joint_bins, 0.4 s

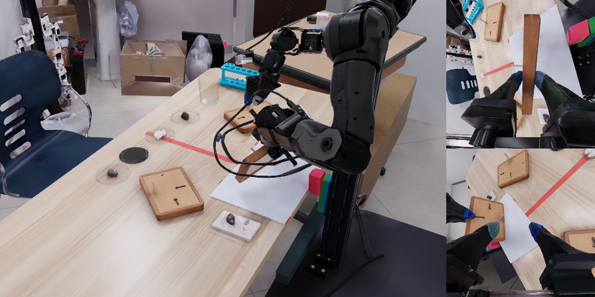R joints 25 34 -31 80 69 29 -63, 300 -57 164, 11 71 -69, 69 -56 -46, 56. L joints 18 -49 21 116 35 -43 -9, 175 80 142, 25 -63 -74, -84 25 -49, 22. Camera -191 1009 794, 40 -73 -56, -87 -48 2

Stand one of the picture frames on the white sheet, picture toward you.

119 142 137 126 109 127 147 152 68 114 195 137 23 128 230 0
